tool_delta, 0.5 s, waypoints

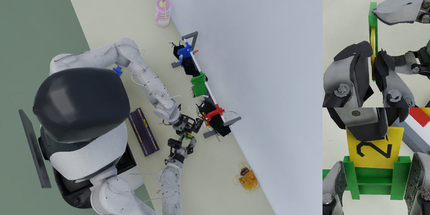R 158 1235 153, 45 14 88, 84 -42 -36, 60. L 144 1199 175, 49 79 -37, -46 -13 -88, 2. Camera 1330, 1 97 25, 100 -1 0

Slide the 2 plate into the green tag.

R501499500500500500459 L497500501500505500498
